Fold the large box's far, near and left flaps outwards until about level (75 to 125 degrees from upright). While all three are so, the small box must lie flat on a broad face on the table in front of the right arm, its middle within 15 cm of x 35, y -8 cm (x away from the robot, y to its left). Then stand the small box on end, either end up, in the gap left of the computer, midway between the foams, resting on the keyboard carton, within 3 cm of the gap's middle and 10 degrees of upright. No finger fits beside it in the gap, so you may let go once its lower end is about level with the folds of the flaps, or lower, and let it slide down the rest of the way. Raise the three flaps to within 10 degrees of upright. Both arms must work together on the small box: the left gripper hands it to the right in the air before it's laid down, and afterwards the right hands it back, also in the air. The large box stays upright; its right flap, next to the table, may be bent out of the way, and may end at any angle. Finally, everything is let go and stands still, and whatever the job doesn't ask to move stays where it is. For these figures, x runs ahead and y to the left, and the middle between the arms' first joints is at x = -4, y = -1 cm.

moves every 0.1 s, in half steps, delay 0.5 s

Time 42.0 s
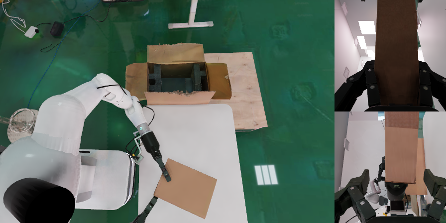C572 R487727223559500581500600501088e398686134 L501730239548500412499600500046e423688341

L530450630494478509490
L529450629492478510490
L527450629492478508490e471450528
L525452628493478511490
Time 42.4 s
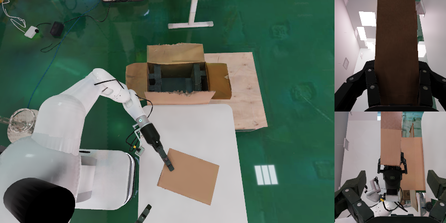C572 R481726216559500581500600500094e396682131 L505724254555499416496600496046e420684346

L525452628493478511490
L522450630491478512490
L520452631491478514490
L517456633490476516490
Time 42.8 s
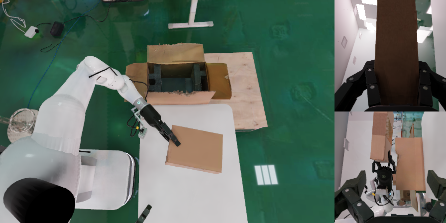C572 R481726215559500581500600500094e396682131 L512713280568498426490599489046e414673354

L517458633490476518490e489428520
L513466634485474523490e496426518
L511474636484474525490
L509486635479472530490
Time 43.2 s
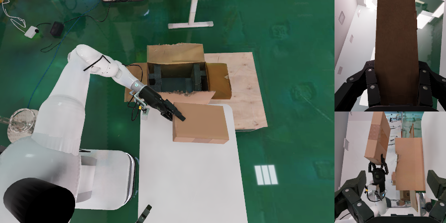C572 R481726215559500581500600500094e396682131 L517704306579500438483596480046e411661359

L511490636476470534490
L506506628475470538490
L507514616475472539490
L503522605475470539490
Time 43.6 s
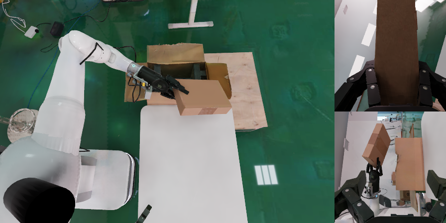C572 R481726215559500581500600500094e396682131 L520696334588508454474590465046e411646363

L504514610473466537490
L505514595476466534490
L502526582478468534490
L498532573478464534490e533440479
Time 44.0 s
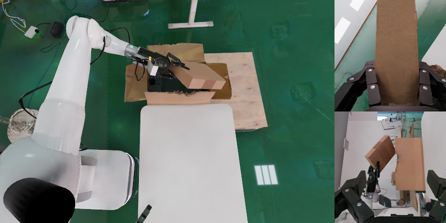C572 R481726215559500581500600500094e396682131 L521696362593524471464573442046e426631365

L497530569480462533490e532432474
L495528560481460531490
L494532556485458531490
L489540549487458530490
